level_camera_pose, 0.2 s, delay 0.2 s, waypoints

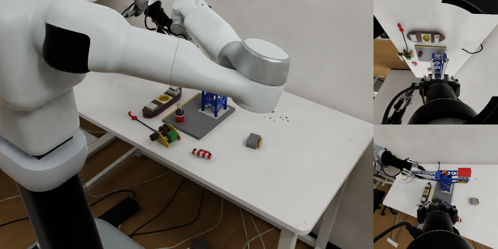R 6 689 1157, -2 86 50, 88 25 -40, 12. L -4 703 1329, 63 64 -43, 58 -1 82, 49. Camera 919, 0 61 79, 100 0 0
R502672539498586550588525460012 L499676582563564457558499582049

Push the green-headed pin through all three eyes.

R501672539498586550588525459000 L500675582562566457558500582005
